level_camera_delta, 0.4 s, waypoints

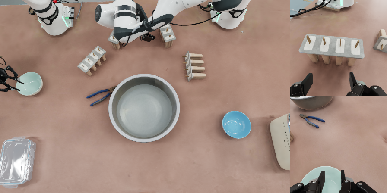R -653 919 374, 65 72 -23, -43 11 -89, 35. L 8 938 691, 65 72 24, 39 -5 -92, 73. Camera 1042, -3 95 32, 100 3 0

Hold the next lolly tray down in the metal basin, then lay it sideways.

R428523526504553487501 L499502507506510499500
